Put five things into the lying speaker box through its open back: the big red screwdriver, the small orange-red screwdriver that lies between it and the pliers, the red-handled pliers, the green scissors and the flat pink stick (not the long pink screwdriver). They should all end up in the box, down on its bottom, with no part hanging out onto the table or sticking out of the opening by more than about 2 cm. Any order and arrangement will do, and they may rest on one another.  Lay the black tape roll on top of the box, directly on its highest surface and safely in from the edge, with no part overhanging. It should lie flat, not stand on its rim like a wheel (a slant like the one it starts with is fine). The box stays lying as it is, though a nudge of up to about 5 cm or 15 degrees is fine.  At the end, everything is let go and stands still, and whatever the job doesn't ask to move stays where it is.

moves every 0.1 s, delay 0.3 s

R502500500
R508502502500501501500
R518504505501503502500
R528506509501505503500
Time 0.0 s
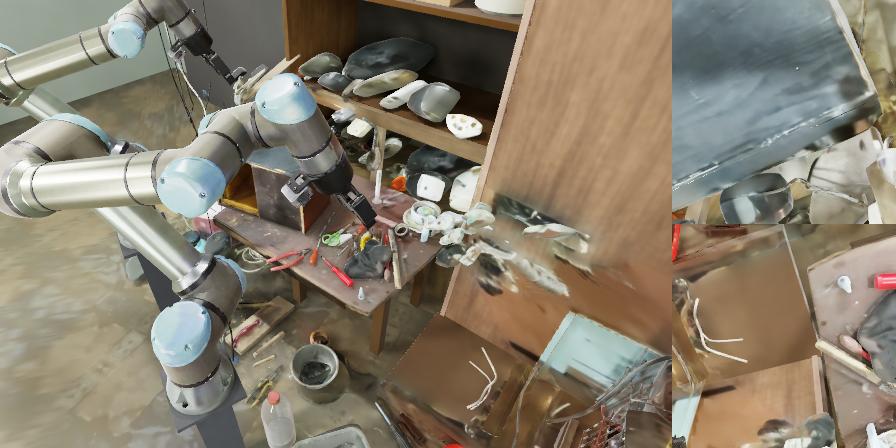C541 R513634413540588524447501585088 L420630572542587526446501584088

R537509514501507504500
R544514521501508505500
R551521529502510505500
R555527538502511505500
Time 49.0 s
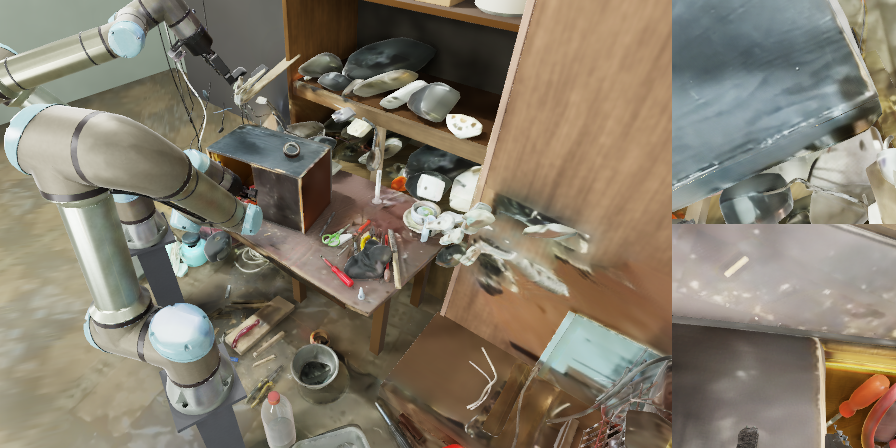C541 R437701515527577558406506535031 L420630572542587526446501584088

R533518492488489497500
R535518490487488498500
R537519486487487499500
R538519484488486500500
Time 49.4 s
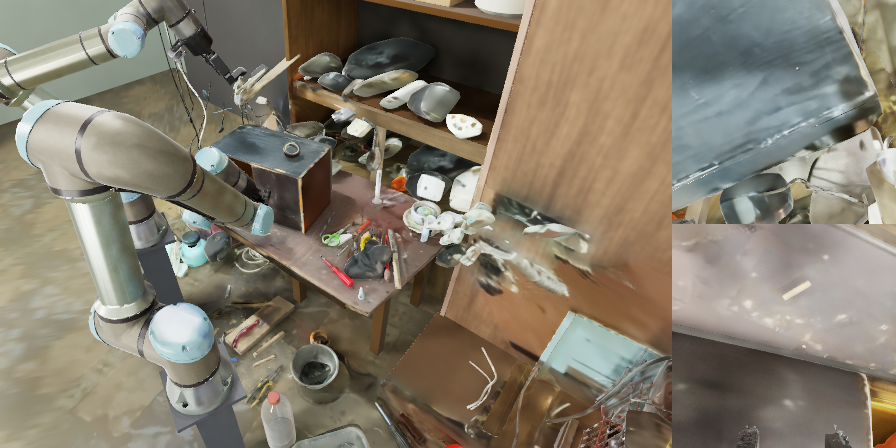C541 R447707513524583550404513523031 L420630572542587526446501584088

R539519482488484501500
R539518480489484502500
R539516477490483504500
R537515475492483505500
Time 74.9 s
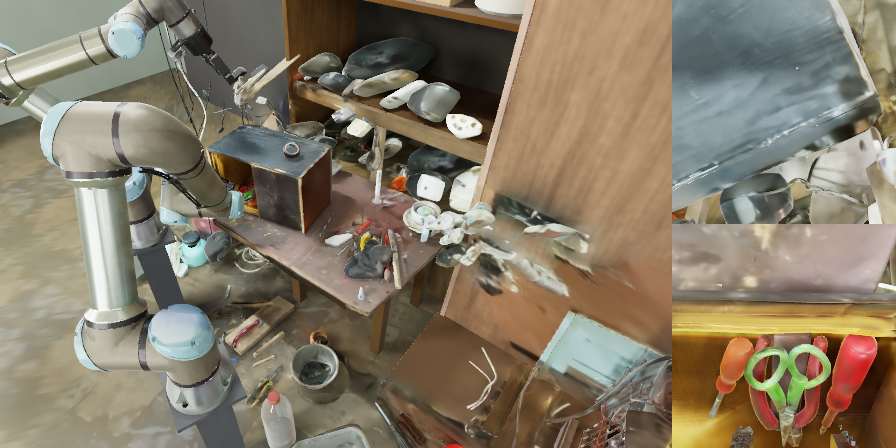C541 R414706537532570564411500545048 L420630572542587526446501584088

R496493493
hold
hold
hold
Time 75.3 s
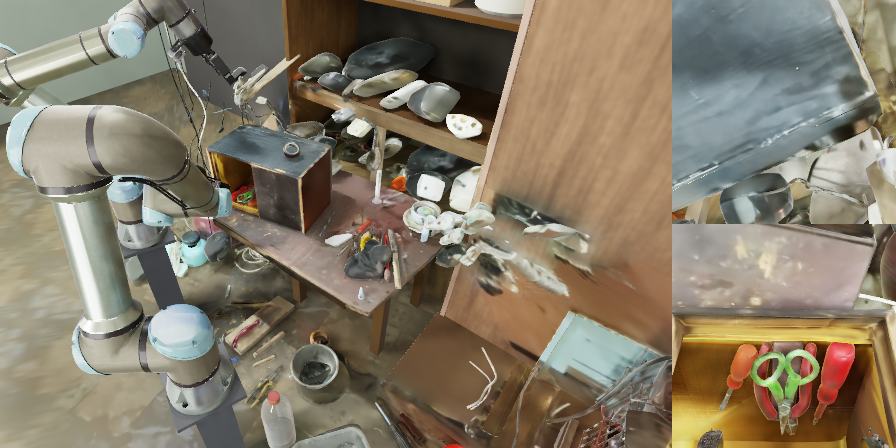C541 R410700529532570564411500545061 L420630572542587526446501584088

hold
hold
hold
hold
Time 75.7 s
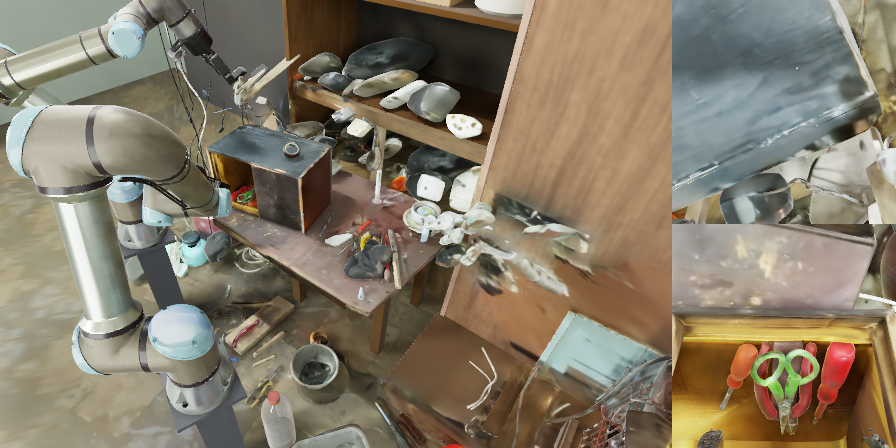C541 R410700529532570564411500545061 L420630572542587526446501584088

hold
hold
hold
hold
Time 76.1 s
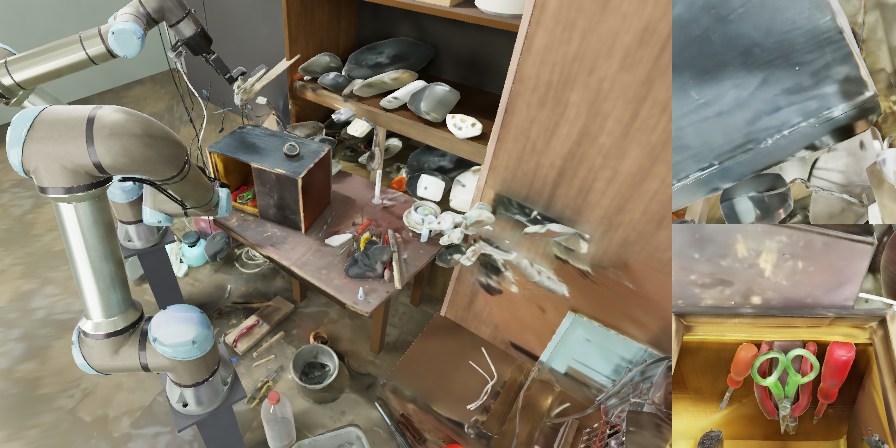C541 R410700529532570564411500545061 L420630572542587526446501584088

hold
hold
hold
hold
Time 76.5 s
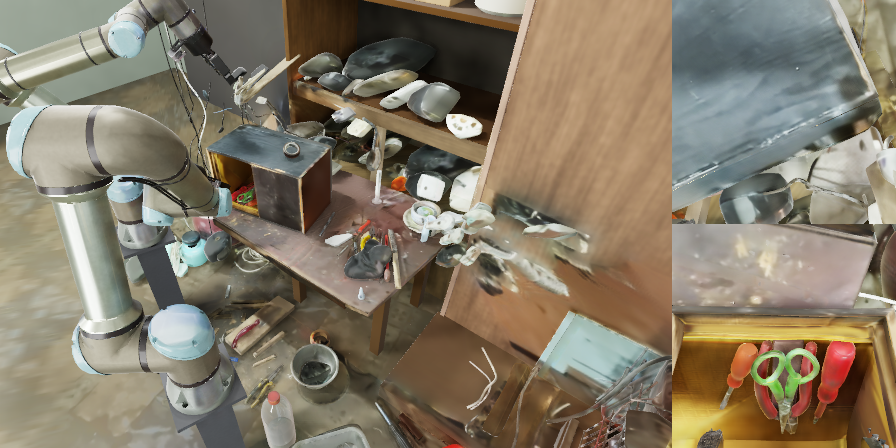C541 R410700529532570564411500545061 L420630572542587526446501584088

done
